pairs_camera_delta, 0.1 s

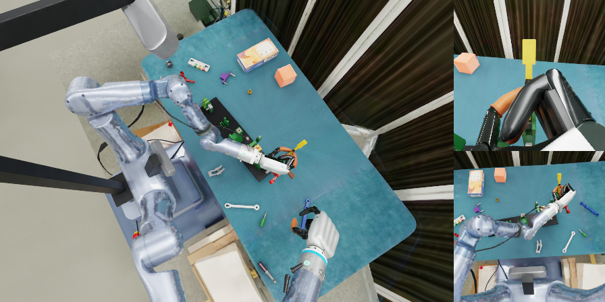R 208 195 662, -52 -41 74, 80 -55 26, 17, tips -34 96 111, -58 111 138, -43 77 79, -57 76 66, -73 78 56. L 244 2 836, 69 -46 56, 63 76 -17, 6, tips 10 98 112, 34 113 138, 30 83 80, 44 81 69, 59 84 56. Camera 1051, 0 -24 -97

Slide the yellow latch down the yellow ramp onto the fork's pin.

R: position x=+0 y=+0 z=+0 grip=+5 thumb thumb_x=+0 thumb_y=+0 thumb_z=+0 index index_x=+0 index_y=-1 index_z=+0 | L: position x=+1 y=+0 z=+0 rotation rx=+0.5 ry=+0.7 rz=-1.0 grip=-6 thumb thumb_x=+0 thumb_y=+0 thumb_z=+0
